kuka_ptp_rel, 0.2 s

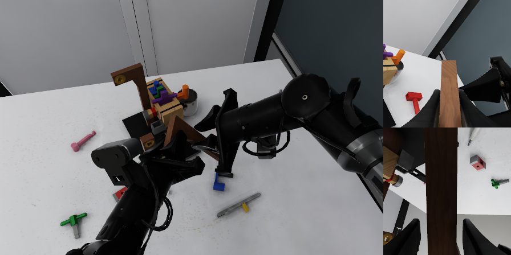R joints 7 87 -70 45 60 97, 332 -113 251, 32 63 -71, -94 31 -15, 35. L joints -63 93 -58 -62 -37 5, 315 -64 285, 86 -50 -14, -34 -74 58, 14. Camera 81 -54 646, 57 -9 -81, -16 -99 0

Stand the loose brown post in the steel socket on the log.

R: PTP_REL {A1 -0.19, A2 -0.15, A3 -0.07, A4 -0.09, A5 0.31, A6 0.05}
R: GRIP(37.1)
L: PTP_REL {A1 -0.02, A2 0.01, A3 0.06, A4 0.09, A5 -0.08, A6 -0.12}
L: GRIP(0.0)
